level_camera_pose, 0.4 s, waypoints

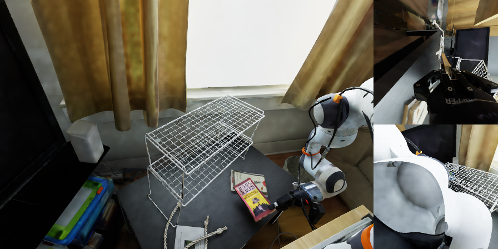R 436 773 410, -93 29 -24, -28 -96 -10, 16. Camera 868, 4 62 79, 100 -7 0
R609693353407529476472404490016

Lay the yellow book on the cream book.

R612693374404528492472404494000
